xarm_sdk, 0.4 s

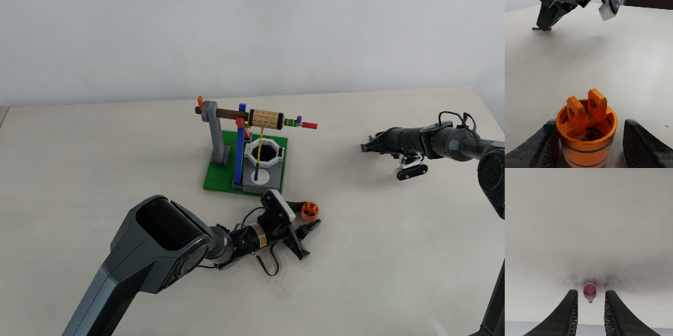R 537 -334 19, 61 15 -78, -23 97 0, 21. L 335 -119 17, 44 -86 -26, -89 -45 -1, 48. Camera -2 27 714, 56 -3 -83, -5 -100 0
right.set_servo_cartesian([537.5, -334.5, 19.1, 179.9, 39.0, -166.7])
right.set_gripper_position(182)
left.set_servo_cartesian([335.5, -118.7, 16.8, -177.7, -75.0, -65.5])
left.set_gripper_position(407)

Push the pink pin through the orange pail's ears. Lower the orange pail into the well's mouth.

right.set_servo_cartesian([537.4, -334.5, 19.2, 179.9, 39.0, -166.7])
right.set_gripper_position(186)
left.set_servo_cartesian([336.5, -117.7, 15.8, -180.8, -74.7, -61.8])
left.set_gripper_position(409)
